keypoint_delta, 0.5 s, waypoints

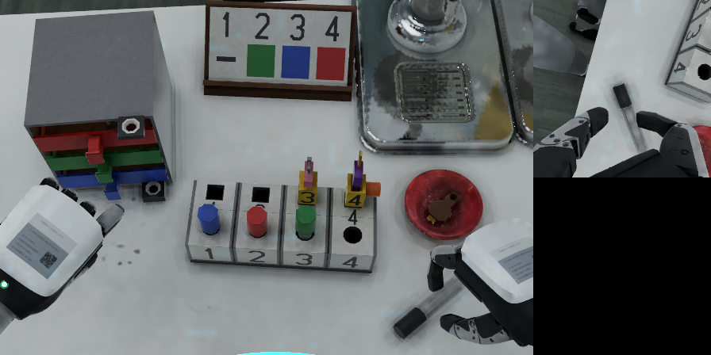R 170 733 245, -39 92 0, -30 -13 95, 27, tips 11 111 169, 7 159 176, -1 112 105, -22 117 102, -41 128 102. L -203 706 312, 22 90 37, 60 -43 68, 30, tips 13 110 163, 20 162 176, 17 111 102, 38 117 97, 57 126 94. Camera 843, -2 88 48, 100 3 0

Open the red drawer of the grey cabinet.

R554504484416450501439452518t500501500i500499500r500500500 L513517511471470551432467574t500501500i500499500l500500500
